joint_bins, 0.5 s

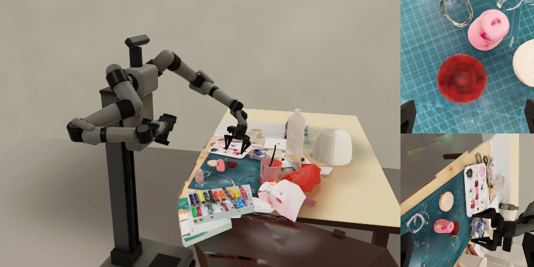R joints 50 67 56 -146 7 -68 -54, 205 -113 252, 2 87 -50, 13 49 86, 89. L joints -36 49 -46 -85 1 -7 -71, 442 155 89, -17 -51 -84, -95 30 2, 89. Camera 892 -1666 861, -31 89 -34, 94 33 0

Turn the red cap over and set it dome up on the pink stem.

117 117 99 132 121 123 127 253 133 116 136 146 124 113 122 252
